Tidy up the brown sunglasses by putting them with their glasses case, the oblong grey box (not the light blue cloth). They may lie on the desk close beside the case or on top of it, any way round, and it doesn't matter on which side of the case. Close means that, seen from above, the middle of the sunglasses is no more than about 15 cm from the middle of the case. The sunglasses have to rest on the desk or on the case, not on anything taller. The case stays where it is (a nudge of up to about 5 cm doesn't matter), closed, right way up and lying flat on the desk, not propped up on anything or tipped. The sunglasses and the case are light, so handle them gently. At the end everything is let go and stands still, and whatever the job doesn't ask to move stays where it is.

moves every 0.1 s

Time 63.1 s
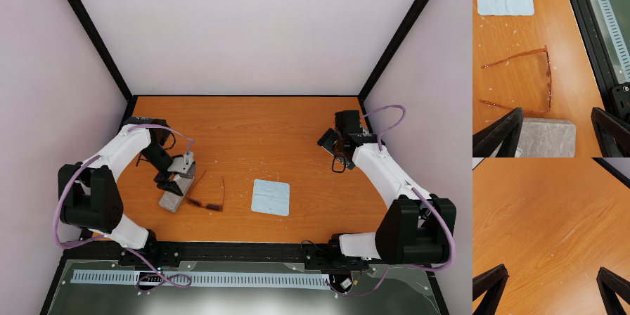C559 R589678366524585547572517433094 L455678331545583467470479407070

done
